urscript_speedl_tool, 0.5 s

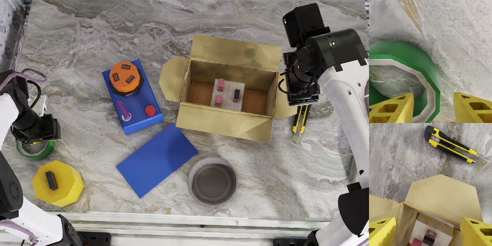R 237 712 363, 12 95 28, 9 27 -96, 60. L -400 896 291, -1 100 -2, 98 1 20, 35. Camera 935, -2 94 35, 100 2 0

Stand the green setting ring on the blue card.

speedl(in_tool([0.000, 0.000, 0.000, 0.00, 0.00, 0.00]), a=5) # right
rq_move(91) # right
speedl(in_tool([-0.003, 0.002, 0.010, 0.00, -0.02, 0.01]), a=5) # left
rq_move(155) # left
